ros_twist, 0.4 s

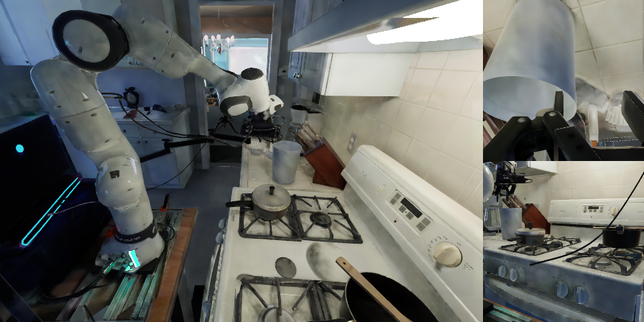R 474 335 253, 25 47 -84, -93 37 -7, 49. Camera 348 -495 582, 1 89 -46, 100 -1 0

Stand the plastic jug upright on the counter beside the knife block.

twist: {linear: {x: 0.065, y: 0.122, z: -0.069}, angular: {x: 0.01, y: 0.00, z: 0.23}}
gripper: {position: 0.048}
